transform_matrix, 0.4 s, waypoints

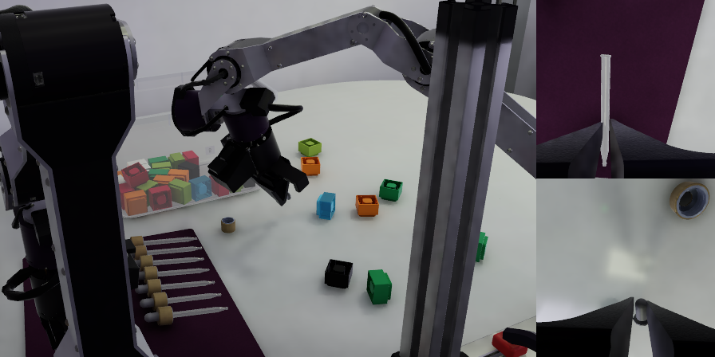R 397 -63 46, 15 -39 -91, 97 24 5, 10. L 212 293 16, 0 0 -100, -100 -1 0, 5. Camera -355 355 518, 79 -42 -46, -47 -88 0
right matrix: -0.197 0.969 0.148 0.397 0.889 0.240 -0.389 -0.063 -0.413 0.055 -0.909 0.046; gripper: 0.010
left matrix: 0.006 -1.000 0.004 0.212 -1.000 -0.006 0.002 0.293 -0.002 -0.004 -1.000 0.016; gripper: 0.005

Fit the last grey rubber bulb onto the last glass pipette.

right matrix: 0.577 0.800 0.166 0.399 0.785 -0.487 -0.382 -0.062 -0.225 0.351 -0.909 0.057; gripper: 0.000
left matrix: 0.014 -1.000 0.000 0.213 -1.000 -0.014 -0.007 0.292 0.007 0.000 -1.000 0.036; gripper: 0.000
